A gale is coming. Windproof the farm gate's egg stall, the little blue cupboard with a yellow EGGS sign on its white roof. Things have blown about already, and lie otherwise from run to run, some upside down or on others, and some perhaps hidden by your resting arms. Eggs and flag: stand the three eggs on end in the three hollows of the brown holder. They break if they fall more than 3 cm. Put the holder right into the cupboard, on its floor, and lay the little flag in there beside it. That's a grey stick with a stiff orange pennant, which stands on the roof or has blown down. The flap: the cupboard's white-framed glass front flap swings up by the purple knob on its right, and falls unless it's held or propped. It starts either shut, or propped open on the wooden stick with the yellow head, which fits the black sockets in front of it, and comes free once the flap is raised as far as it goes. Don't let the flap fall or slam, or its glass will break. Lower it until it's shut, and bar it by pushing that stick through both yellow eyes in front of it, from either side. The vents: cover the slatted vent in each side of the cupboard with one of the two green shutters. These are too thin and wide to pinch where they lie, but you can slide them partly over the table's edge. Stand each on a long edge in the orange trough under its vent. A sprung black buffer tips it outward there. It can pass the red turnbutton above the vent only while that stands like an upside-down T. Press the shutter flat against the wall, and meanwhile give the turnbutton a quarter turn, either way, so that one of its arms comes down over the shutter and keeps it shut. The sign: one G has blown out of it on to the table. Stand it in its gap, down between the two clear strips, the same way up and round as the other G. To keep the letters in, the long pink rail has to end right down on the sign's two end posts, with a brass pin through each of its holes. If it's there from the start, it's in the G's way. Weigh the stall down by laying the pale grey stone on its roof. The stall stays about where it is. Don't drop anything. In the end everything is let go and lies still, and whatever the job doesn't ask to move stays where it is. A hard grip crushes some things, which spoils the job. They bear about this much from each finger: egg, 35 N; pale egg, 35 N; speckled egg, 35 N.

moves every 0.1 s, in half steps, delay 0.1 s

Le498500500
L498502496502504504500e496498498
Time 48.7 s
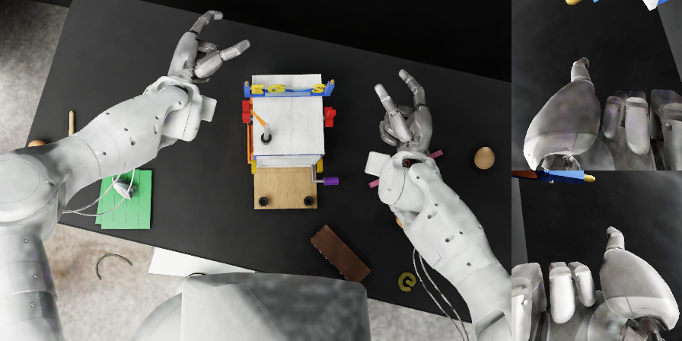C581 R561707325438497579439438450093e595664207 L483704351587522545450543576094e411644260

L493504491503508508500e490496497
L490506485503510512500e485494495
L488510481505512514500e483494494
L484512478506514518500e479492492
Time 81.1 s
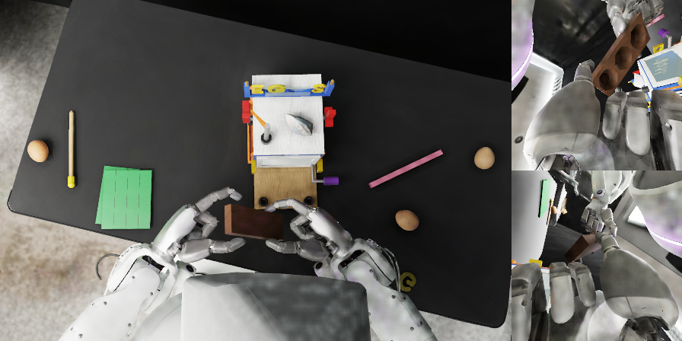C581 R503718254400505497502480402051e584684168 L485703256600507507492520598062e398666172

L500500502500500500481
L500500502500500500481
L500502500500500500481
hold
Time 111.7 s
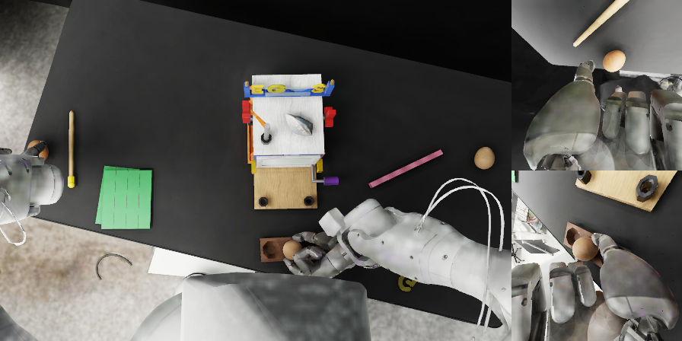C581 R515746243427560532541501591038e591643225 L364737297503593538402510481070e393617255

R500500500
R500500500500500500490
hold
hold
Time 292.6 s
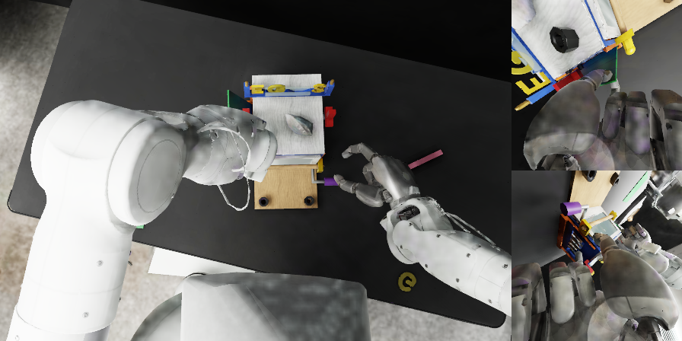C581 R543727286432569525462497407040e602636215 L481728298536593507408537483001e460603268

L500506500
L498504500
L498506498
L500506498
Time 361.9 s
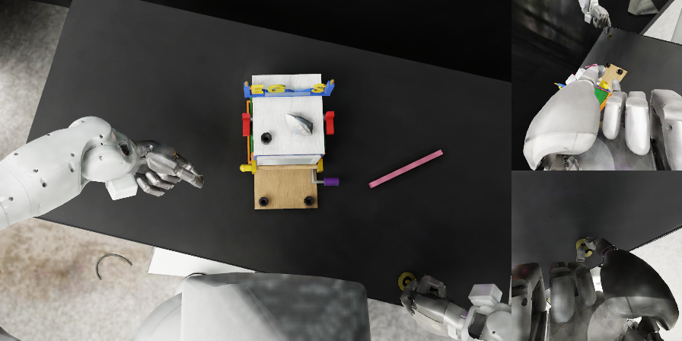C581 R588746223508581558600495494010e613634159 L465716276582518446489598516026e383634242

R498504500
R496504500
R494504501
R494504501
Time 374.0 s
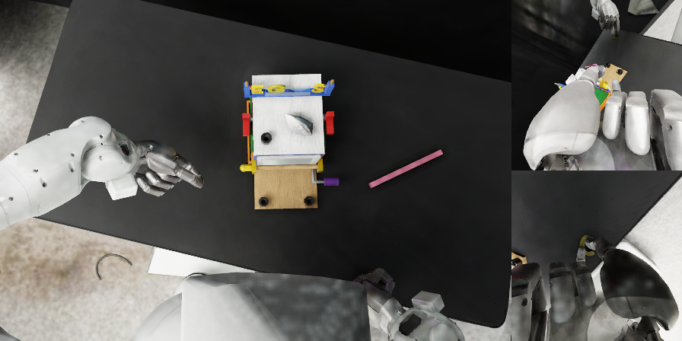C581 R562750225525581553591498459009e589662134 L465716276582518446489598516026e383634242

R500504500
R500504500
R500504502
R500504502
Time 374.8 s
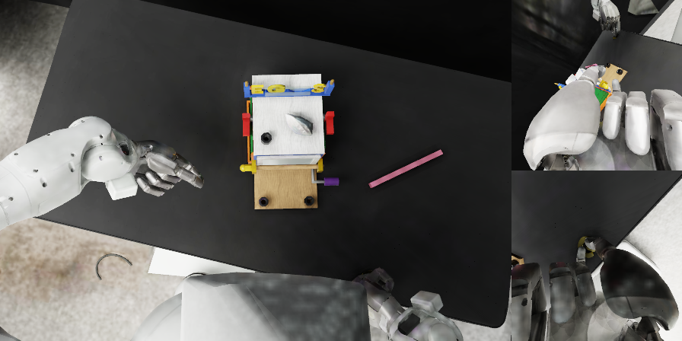C581 R562752225526581553591498459009e588663134 L465716276582518446489598516026e383634242

R498504502
R500500500
R500500500
hold
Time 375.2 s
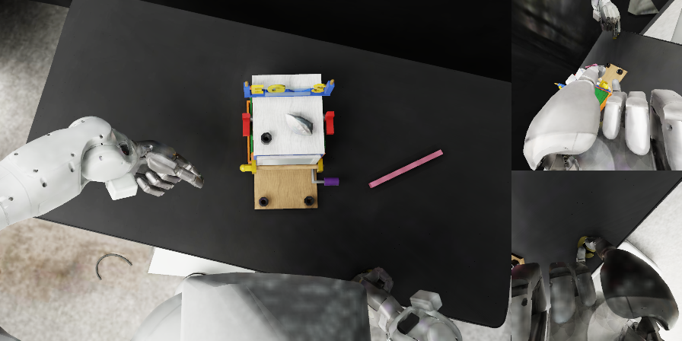C581 R562752226525581553591499459009e588664134 L465716276582518446489598516026e383634242

R500498500
R502496498
R502498500
hold
R496500500
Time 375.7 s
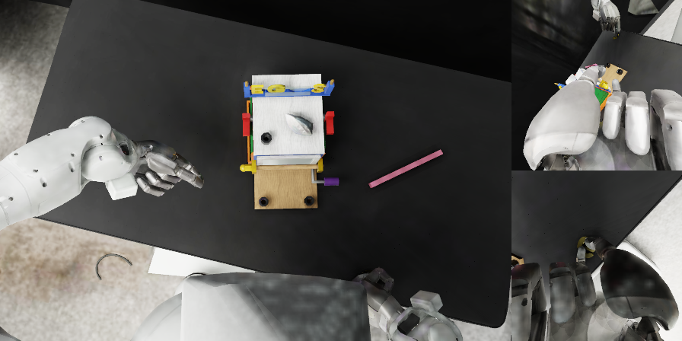C581 R562752226526581553591498459009e588663134 L465716276582518446489598516026e383634242

R492502501500504500500
R490502501500508500500
R488500499500508500500
R488502499500508500500
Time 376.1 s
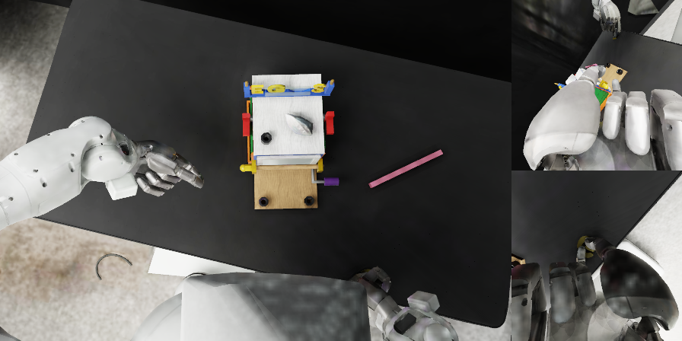C581 R561752226528581552589498455009e586665133 L465716276582518446489598516026e383634242

R488502499500508500500
R480502498500514500500
R472502497500518500500
R478502496498512502500
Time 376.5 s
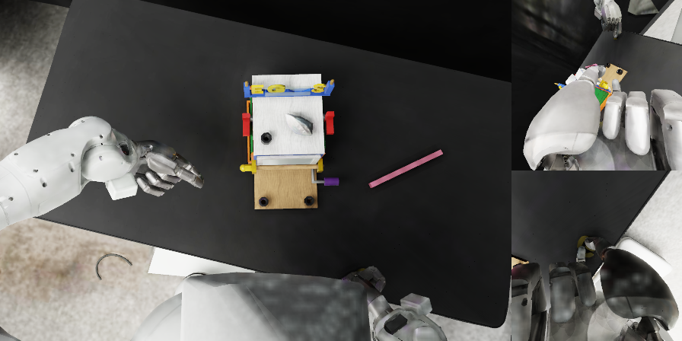C581 R557752226533580550585498447009e582667131 L465716276582518446489598516026e383634242

R479502496498512502500
R473502495498518500500
R478502496498514500500
R478502496498512500500
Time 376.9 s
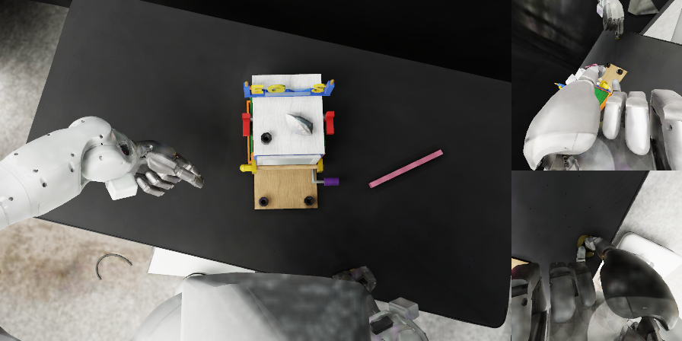C581 R553752226537581546578499438009e576669129 L465716276582518446489598516026e383634242

R474502497498516500500
R479502496500514502500
R478502496500514502500
R473502495498518500500
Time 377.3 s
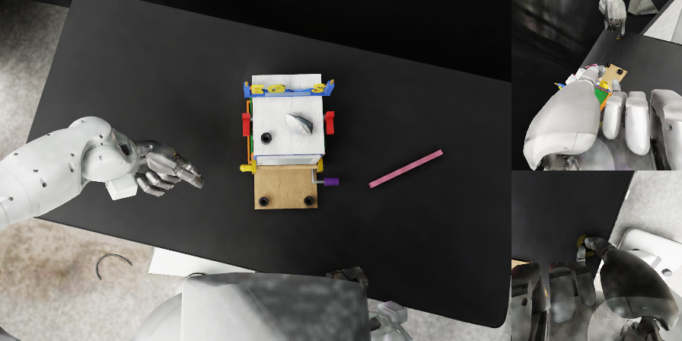C581 R548752226542580542571499430009e570672127 L465716276582518446489598516026e383634242

R478502496498512500500
R478502496498512500500e484508500
R474502497498518500500e476510498
R479502496498512502500
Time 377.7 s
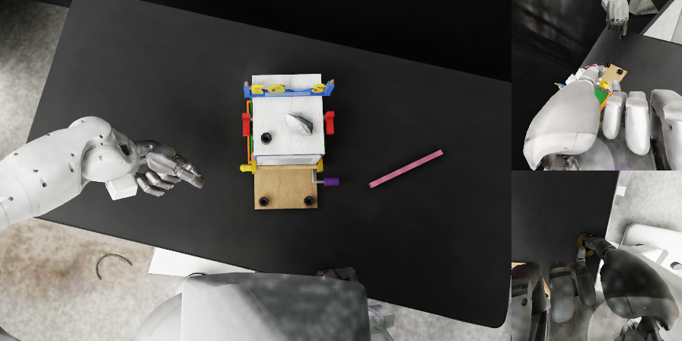C581 R544752226547580536562499422009e564674127 L465716276582518446489598516026e383634242

R479502496498512502500
R476502496498516500500
R478502496498514500500
R490496497498506502500
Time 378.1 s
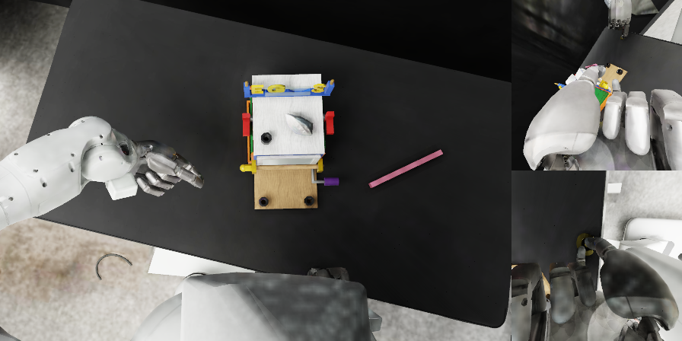C581 R539752225551581531554499416009e559675126 L465716276582518446489598516026e383634242

R496490498
R529468493
R559450486
R535470490
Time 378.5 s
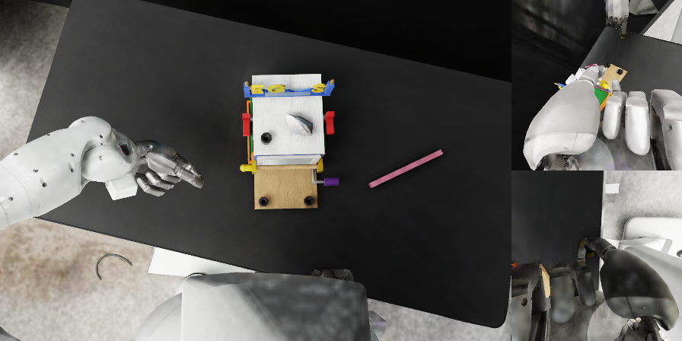C581 R543747224550581530552499415009e559673125 L465716276582518446489598516026e383634242

R508494497
hold
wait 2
R498498502502494500500e508498501
R495500509504480500500e535496510
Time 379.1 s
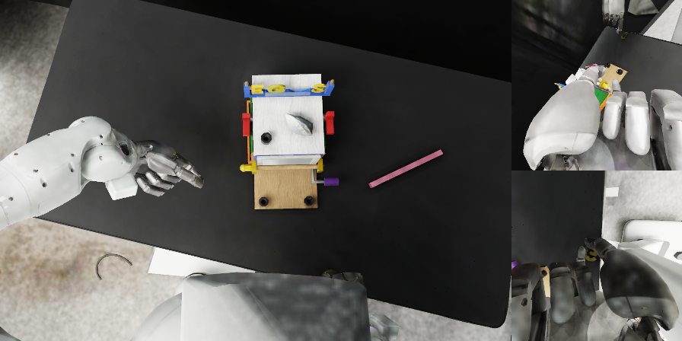C581 R546745223550581530553498415009e562670123 L465716276582518446489598516026e383634242

R493500515506464501500e565492524
R494500517506450501500e588484533
R497500510504442500500e599474544
R504498502502440498500e600464552
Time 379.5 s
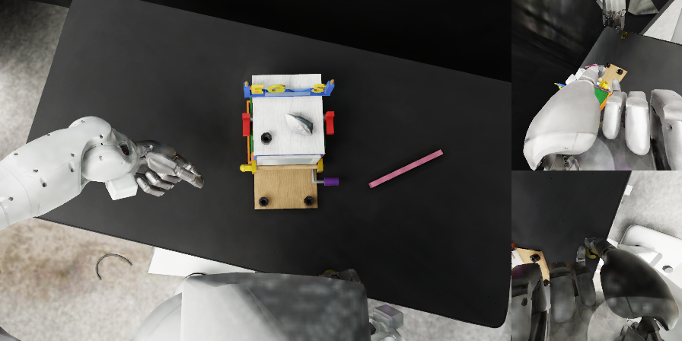C581 R544745226537580547577502436009e577667129 L465716276582518446489598516026e383634242

R512496495500442498500e592458555
R515496492498448498500e578456552
R517496492496462498500e557464542
R514496495498478498500e533476527
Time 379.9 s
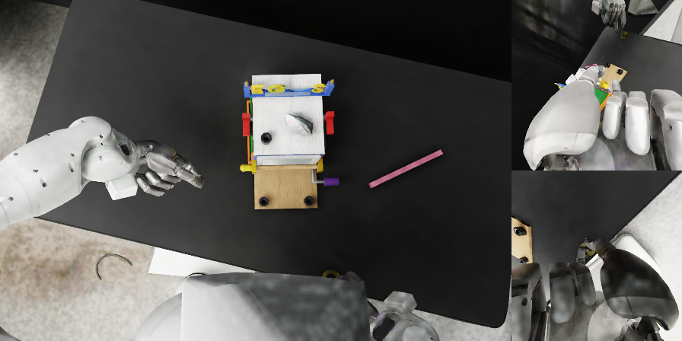C581 R546744225516581557596501471009e595660139 L465716276582518446489598516026e383634242

R506498499500492498500e511490509
hold
hold
hold
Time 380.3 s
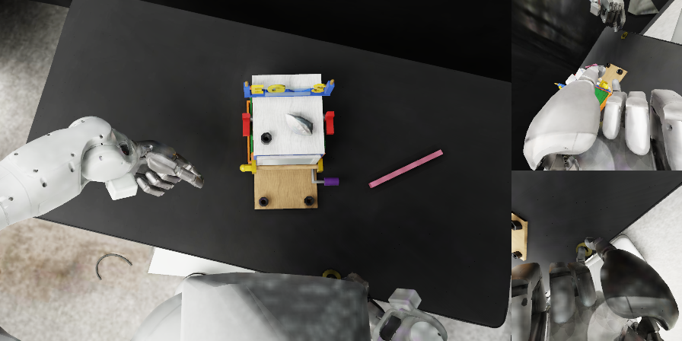C581 R547744224513581557598500478009e599657142 L465716276582518446489598516026e383634242

hold
R498502500500502500500
R494504501500506500500
R494504503500506500500
R494504503500506500500
R496504500500506500500
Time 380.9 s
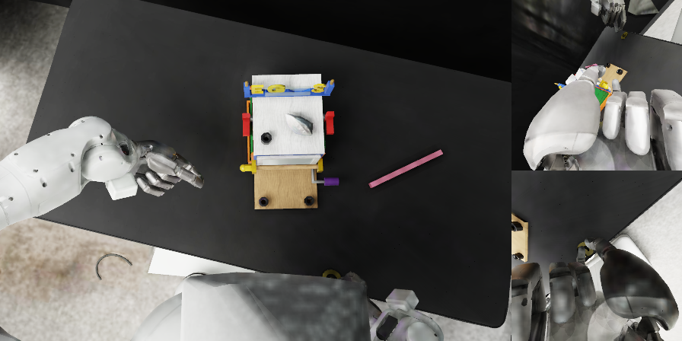C581 R546745225515581557597501474009e597659141 L465716276582518446489598516026e383634242

R496504500500506500500
R494504503500506500500e481514488
R494504503500506500500e480514486
R494504501500506500500
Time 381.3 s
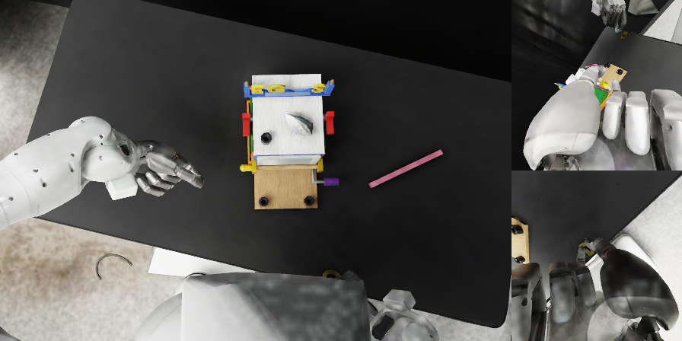C581 R545745225517581556595501470009e594661139 L465716276582518446489598516026e383634242

R498504500
R496504500500504500500
R494504501500506500500
R494504501500506500500
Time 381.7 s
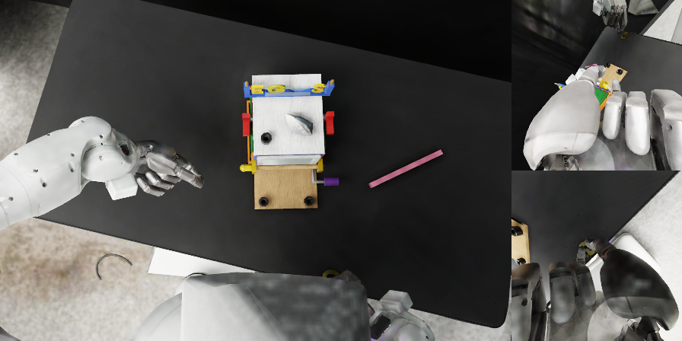C581 R544746225519581555594501467009e592663138 L465716276582518446489598516026e383634242

R496504502500506500500
R496504502500506500500
R494504503500506498500
R494504503500506498500
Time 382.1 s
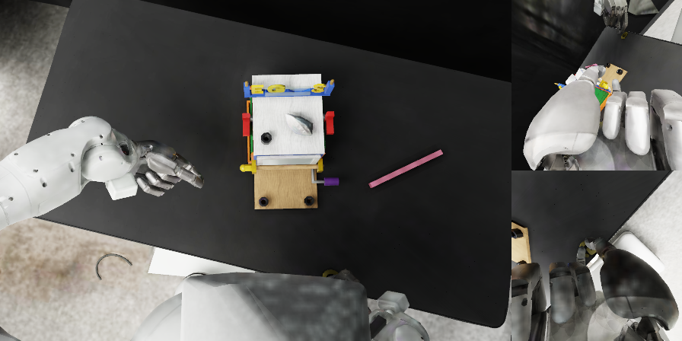C581 R543747225522581554593500463009e590664137 L465716276582518446489598516026e383634242

R494504501502506500500
R494504501502506500500
R496504500
R496504502500506500500
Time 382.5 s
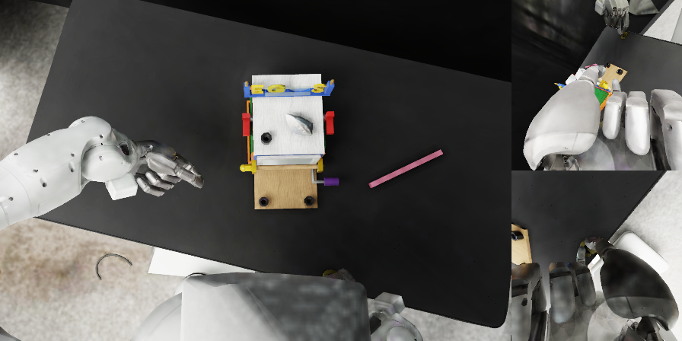C581 R542748226524581554591500459009e588666136 L465716276582518446489598516026e383634242

R496504502500506500500
R494504501500506500500
R494504503500506500500
R494504503500506500500
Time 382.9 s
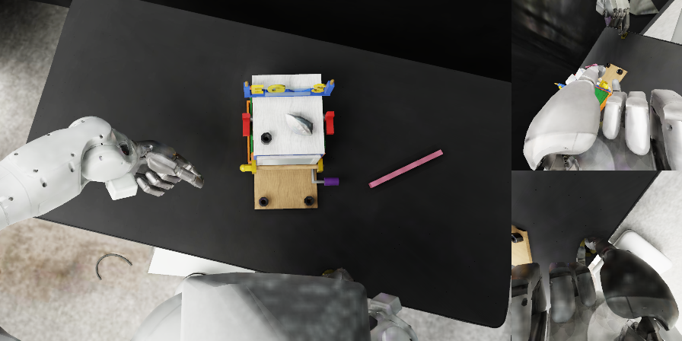C581 R541749226526581553589500455009e586667136 L465716276582518446489598516026e383634242

R496504502500506500500
R494504501500506500500
R494504503500506500500
R494504503500508500500
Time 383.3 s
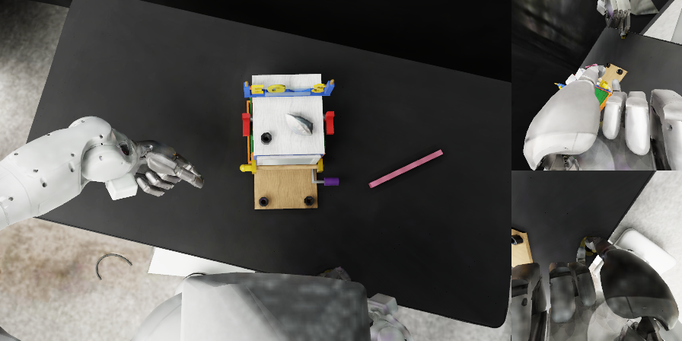C581 R540749226528581551587500451009e584669135 L465716276582518446489598516026e383634242

hold
R498502500
R500504500
R500504500
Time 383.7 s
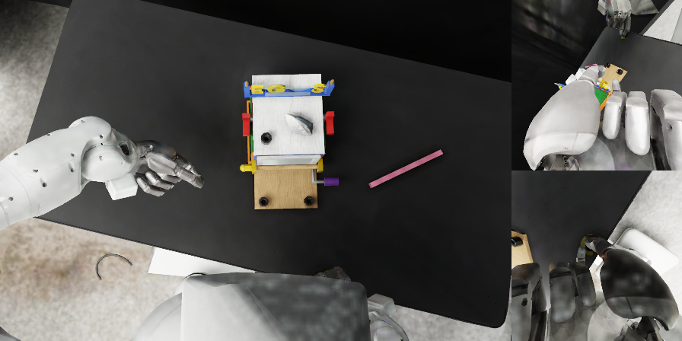C581 R539750226530581550586500449009e582670135 L465716276582518446489598516026e383634242

R500504500
R500506500
R498504502
R498504502
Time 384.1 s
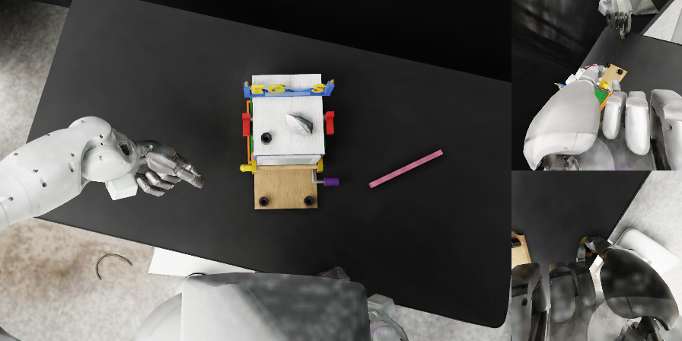C581 R539751226530581550586500448009e582670135 L465716276582518446489598516026e383634242

R500506500
R498504500
R498504500
R500504500
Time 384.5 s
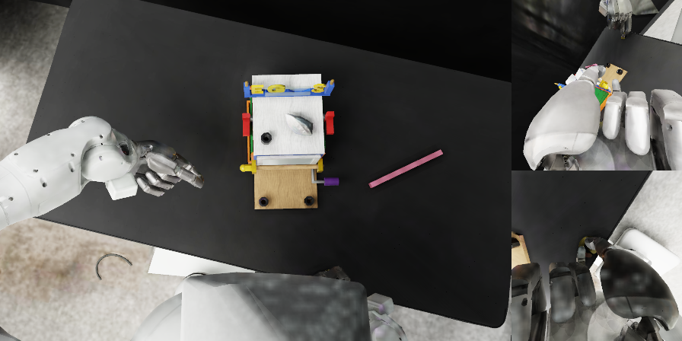C581 R539752226530581551586500449009e581671135 L465716276582518446489598516026e383634242

R500500500
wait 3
R498502498500504500500
R496504496500508500500
R491502495500510500500
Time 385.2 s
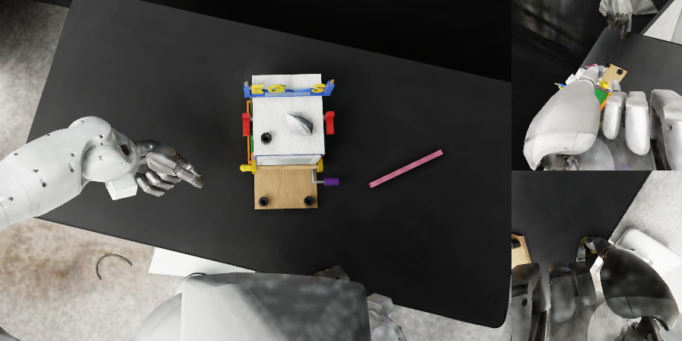C581 R539752227531581550585501447009e581671135 L465716276582518446489598516026e383634242

R489502493500512500500
R489504493498510500500
R491504493498506502500
R485504487498516502500
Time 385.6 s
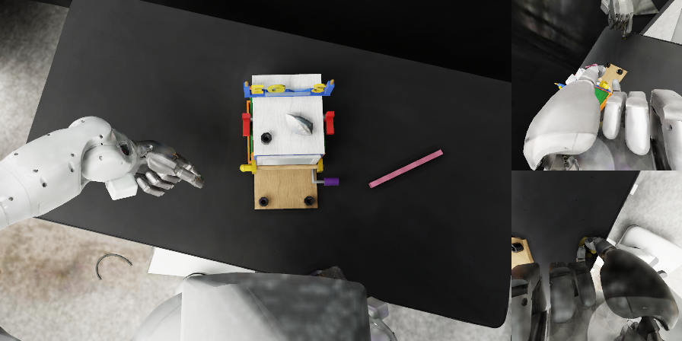C581 R538752226535580548580501440009e577673133 L465716276582518446489598516026e383634242

R478504484498526500500
R474504483498526500500
R474504483496526502500
R483504488496516502500
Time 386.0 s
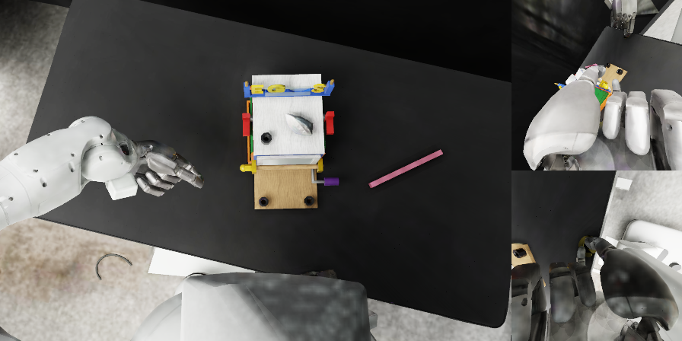C581 R535752225543580543570501428009e570674130 L465716276582518446489598516026e383634242

R491504493
R497504494
R497504494
R497504494
R497504494
R497504494
R497504494
R497504494
R497500494
R497500494
R497500494
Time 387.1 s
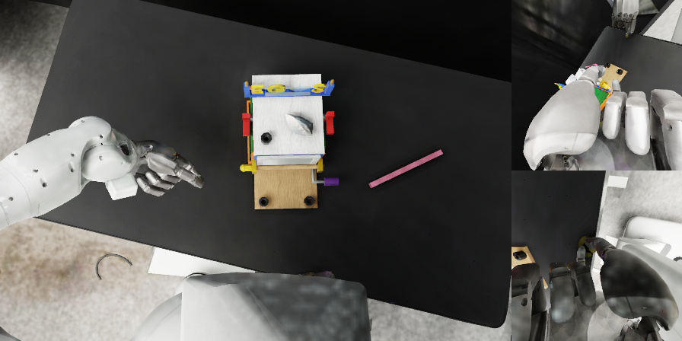C581 R533752224545580539564501423009e566675129 L465716276582518446489598516026e383634242

R500500500500500500500
R500500500
hold
hold
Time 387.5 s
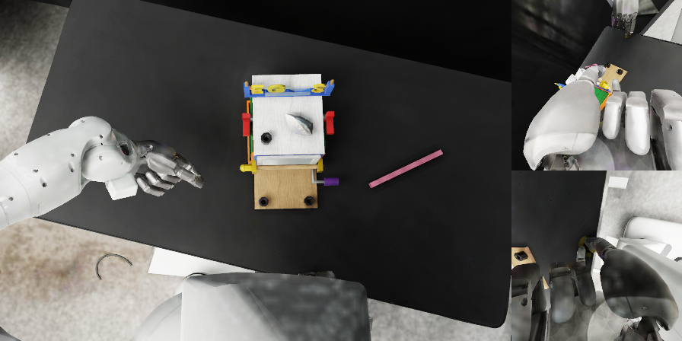C581 R533752224545580539564501423009e567675129 L465716276582518446489598516026e383634242

hold
R500496500496496500500
R500492500492492501500
R502486500490486501500
R500500500500500500500
R500500500500500500500
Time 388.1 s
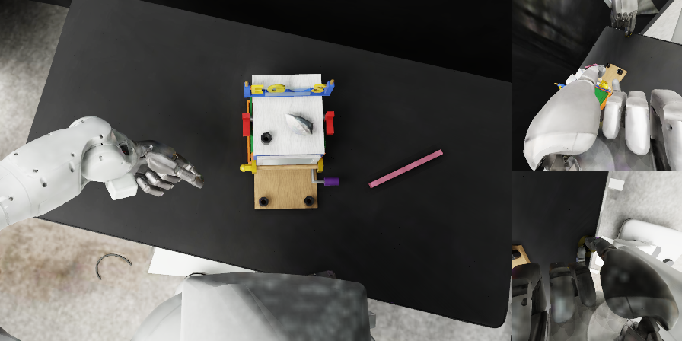C581 R534752224544581538567498426009e569674130 L465716276582518446489598516026e383634242

R499496492492492501500
R498502500
R493514495490492501500
R496512496e499506506
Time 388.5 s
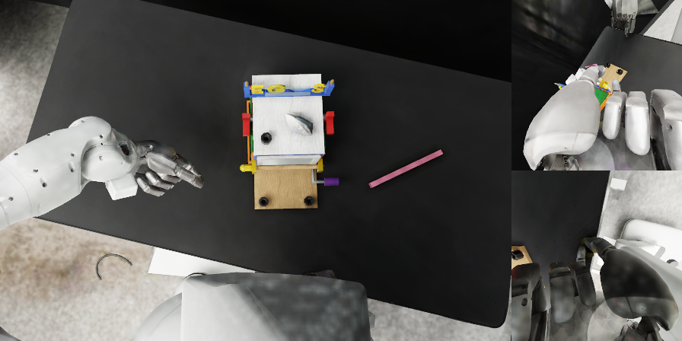C581 R534752224544581539568498427009e568675130 L465716276582518446489598516026e383634242

R497510494
R499510492
R499510492
R499508492
R501506492
R501506492
R500500500500500500500
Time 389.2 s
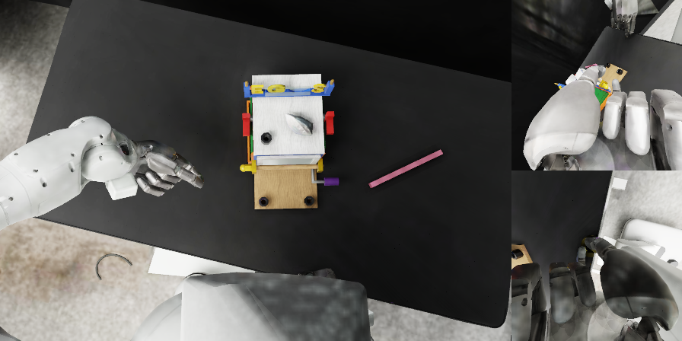C581 R533752225544581539568498427009e568675130 L465716276582518446489598516026e383634242

hold
R500500498
R502498498
hold
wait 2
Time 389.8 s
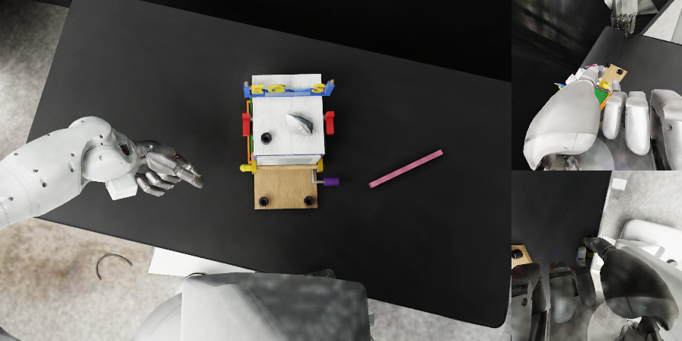C581 R533752224544581539568498427009e568675130 L465716276582518446489598516026e383634242

hold
R500498500
R500496500
R502496500
R502496502
R502496502
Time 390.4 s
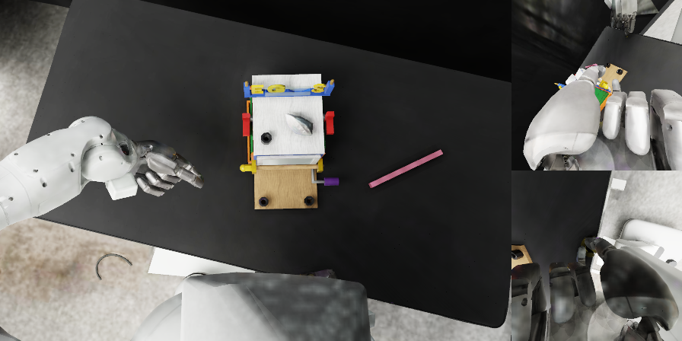C581 R534752224544581538568498427009e569675130 L465716276582518446489598516026e383634242

R502494502
R502494502
R502494502
R502494502
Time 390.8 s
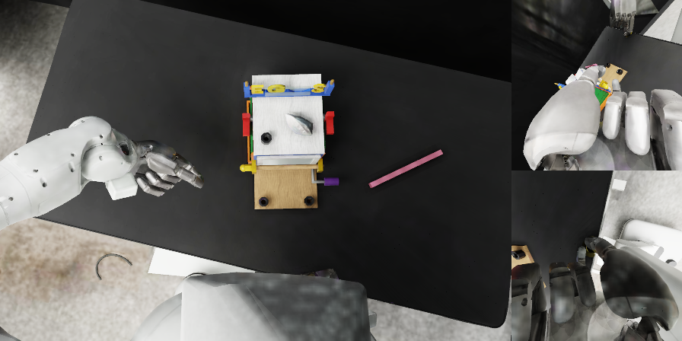C581 R534751224544581538568498427009e569674130 L465716276582518446489598516026e383634242

R502494502
R504494502
R504494502
R502494502
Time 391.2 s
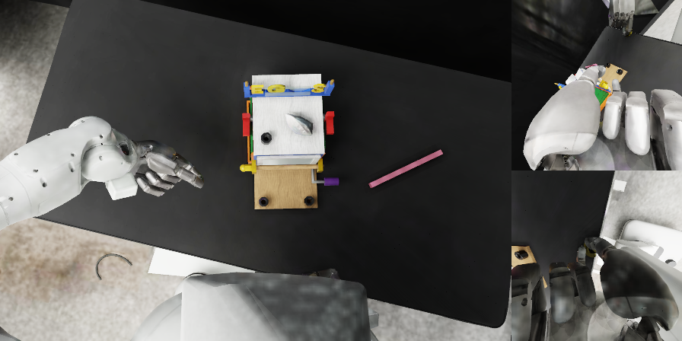C581 R535750225544581538568498427009e570674130 L465716276582518446489598516026e383634242

R500496500
Re511498505
Re511500505
R500498504
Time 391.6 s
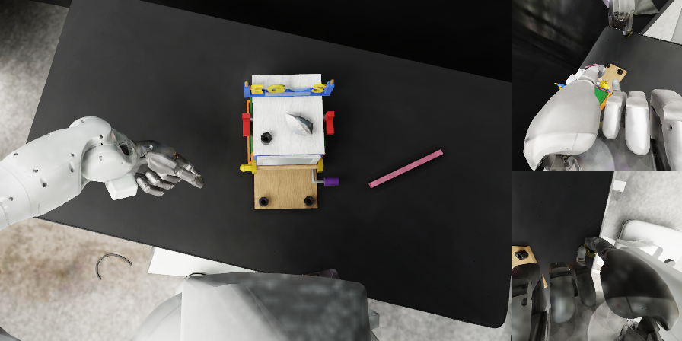C581 R535749224544582538568498427009e571674130 L465716276582518446489598516026e383634242

hold
hold
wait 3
R510490497
R518480496
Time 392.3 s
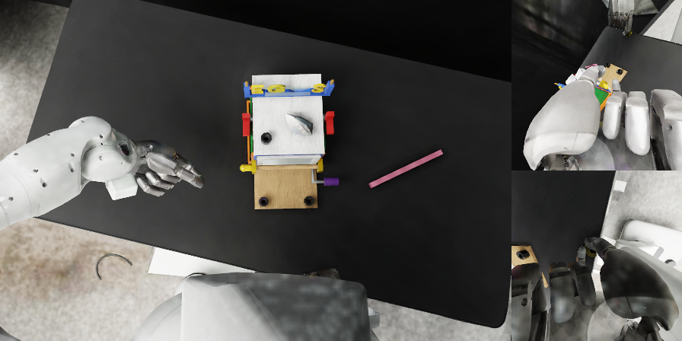C581 R536748225544581539568498427009e572673130 L465716276582518446489598516026e383634242

R518482494502494496500
R515484492503488490500
R513486493504478483500
R513488491506472479500
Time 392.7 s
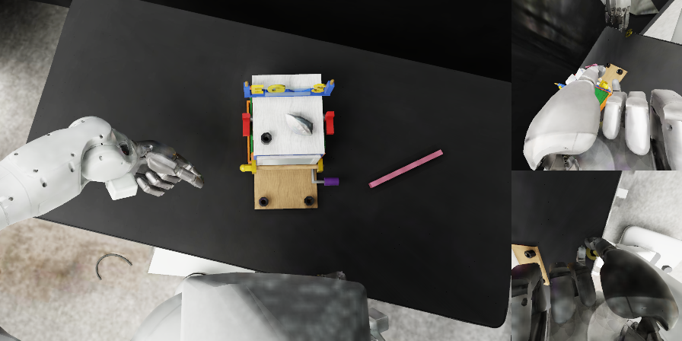C581 R539744224545578543573496432009e577669130 L465716276582518446489598516027e383634242

R511490489506470479500
R511492489506470479500
R509494489506472477500
R507494489508472477500
